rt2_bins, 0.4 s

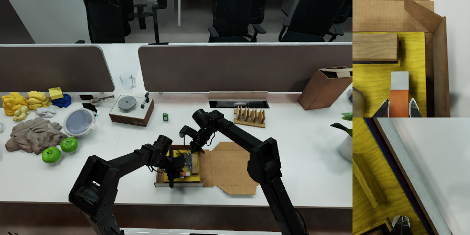R 400 20 41, -9 36 -93, 85 -46 -26, 0. L 279 74 46, 1 -57 -82, -100 -3 1, 17. Camera -66 76 819, 66 3 -75, 2 -100 -2

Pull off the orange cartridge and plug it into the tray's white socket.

0 128 128 128 128 128 128 255 128 128 127 129 129 128 160
